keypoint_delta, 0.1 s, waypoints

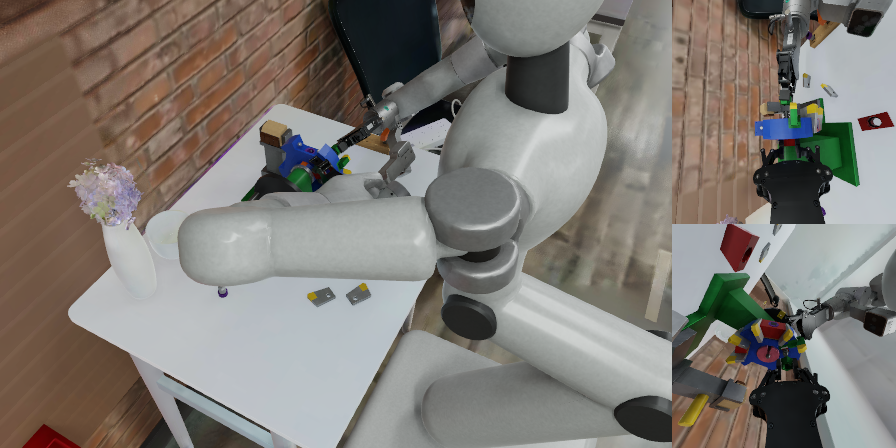R 5 816 973, -57 -11 -81, 63 -70 -34, 20. L -33 811 885, -44 42 80, 44 87 -22, 20. Camera 983, 0 73 68, 100 0 0

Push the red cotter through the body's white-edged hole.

R497502496514484492489513506 L499500501499496501503504499
